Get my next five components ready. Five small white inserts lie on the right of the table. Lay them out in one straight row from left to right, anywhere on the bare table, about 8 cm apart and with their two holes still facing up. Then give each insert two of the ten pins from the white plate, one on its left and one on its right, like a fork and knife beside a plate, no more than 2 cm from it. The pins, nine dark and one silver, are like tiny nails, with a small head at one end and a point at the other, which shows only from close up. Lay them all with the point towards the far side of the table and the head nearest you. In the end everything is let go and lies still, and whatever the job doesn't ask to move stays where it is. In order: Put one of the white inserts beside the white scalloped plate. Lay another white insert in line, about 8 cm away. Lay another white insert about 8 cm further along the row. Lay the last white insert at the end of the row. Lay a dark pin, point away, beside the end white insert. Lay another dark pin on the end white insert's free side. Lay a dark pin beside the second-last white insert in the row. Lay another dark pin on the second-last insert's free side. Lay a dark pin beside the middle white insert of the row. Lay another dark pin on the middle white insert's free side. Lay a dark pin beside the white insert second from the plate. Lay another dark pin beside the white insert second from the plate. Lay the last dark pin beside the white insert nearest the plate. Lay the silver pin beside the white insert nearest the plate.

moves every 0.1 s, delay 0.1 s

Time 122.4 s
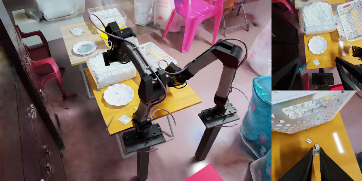C546 R557738496486578562597499524015 L478670463484588545595501531090

hold
hold
hold
hold
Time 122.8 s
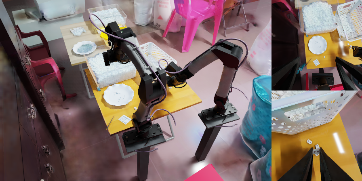C546 R557738496486578561597499524015 L478670463484588545595501531090

R497496498499492500500
R495493496497484499500
R491492491496478498500
R489496485495475497500
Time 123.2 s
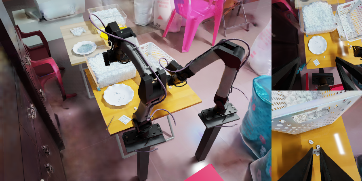C546 R555735496480578559595500531015 L478670463484588545595501531090

R485501478494472495500
R483503474494472494500
R480502473494472495500
R476499472494472496500
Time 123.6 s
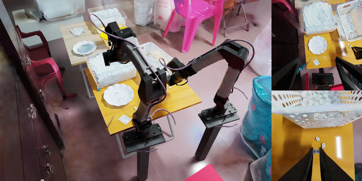C546 R552734492470582549585499553015 L478670463484588545595501531090

R473498470495471496500
R471499468495471496500
R472502466495471495500
R474506465495471494500
